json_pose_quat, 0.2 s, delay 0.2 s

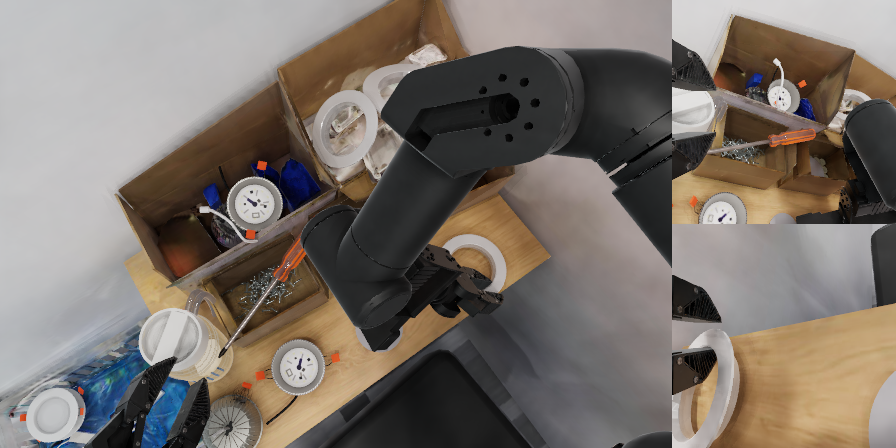R 202 -258 33, -37 -58 -73, 93 -17 -34, 25. L 340 157 243, 54 -59 -60, -83 -23 -51, 39. Camera 236 30 816, 24 -20 -95, -60 -80 1
{"right": {"position": [0.202, -0.258, 0.033], "rotation": [0.089, 0.676, 0.638, -0.358], "gripper": 0.025}, "left": {"position": [0.340, 0.157, 0.243], "rotation": [0.029, 0.647, -0.620, 0.444], "gripper": 0.039}}

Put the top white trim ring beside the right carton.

{"right": {"position": [0.202, -0.257, 0.032], "rotation": [0.088, 0.676, 0.639, -0.357], "gripper": 0.037}, "left": {"rotation": [0.030, 0.647, -0.620, 0.443], "gripper": 0.040}}
